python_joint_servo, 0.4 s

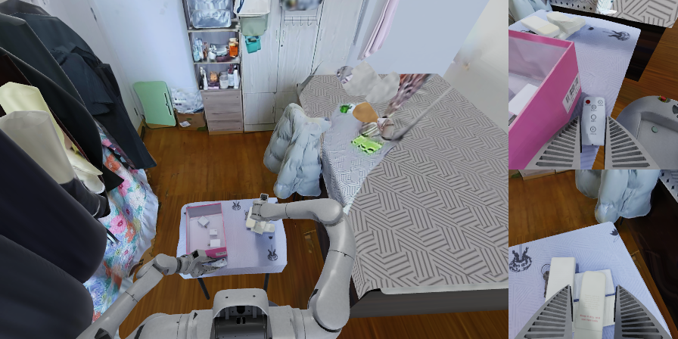R joints 52 -28 -129 -100 158 10 -56, 619 -111 93, 46 -12 -88, -25 -97 0, 65. L joints 73 61 2 -126 -23 34 -42, 377 147 22, 29 -60 -74, -90 -43 0, 37. Camera -120 -16 1281, 68 -4 -73, -4 -100 1
right.servo_j([0.911, -0.484, -2.252, -1.747, 2.763, 0.168, -0.974])
right.gripper.move(0.065)
left.servo_j([1.281, 1.069, 0.029, -2.197, -0.400, 0.597, -0.728])
left.gripper.move(0.037)

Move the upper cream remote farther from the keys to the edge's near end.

right.servo_j([0.862, -0.416, -2.225, -1.645, 2.837, 0.223, -1.017])
right.gripper.move(0.070)
left.servo_j([1.282, 1.065, 0.026, -2.205, -0.398, 0.602, -0.722])
left.gripper.move(0.052)
